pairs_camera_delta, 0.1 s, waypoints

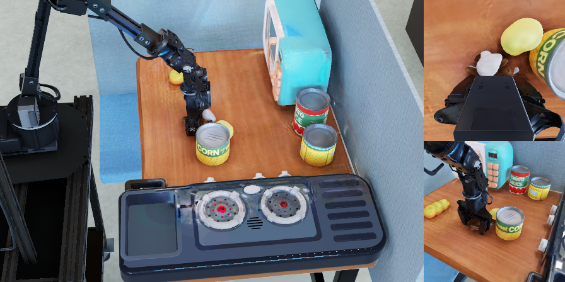R -40 -43 1375, 4 65 76, 1 76 -65, 48. Camera 1022, 1 -66 -75

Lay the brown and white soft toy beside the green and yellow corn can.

position x=-3 y=+2 z=+3 rotation rx=-0.2 ry=-0.5 rz=+0.2 grip=-42
